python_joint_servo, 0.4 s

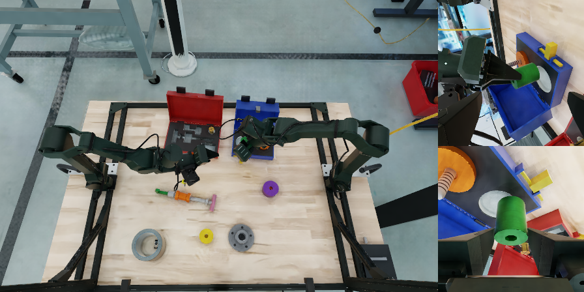R joints -17 94 63 -32 12 23, 148 -105 100, 33 36 -87, -73 68 0, 40. L joints 2 88 38 26 -16 96, 60 32 146, 30 -87 -39, 8 43 -90, 71. Camera -304 10 1007, 43 -1 -90, 0 -100 1
right.servo_j([-0.288, 1.649, 1.094, -0.560, 0.215, 0.393])
right.gripper.move(0.040)
left.servo_j([0.029, 1.537, 0.671, 0.453, -0.280, 1.671])
left.gripper.move(0.071)

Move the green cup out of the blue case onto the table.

right.servo_j([-0.069, 1.522, 0.926, -0.475, 0.024, 0.033])
right.gripper.move(0.000)
left.gripper.move(0.072)
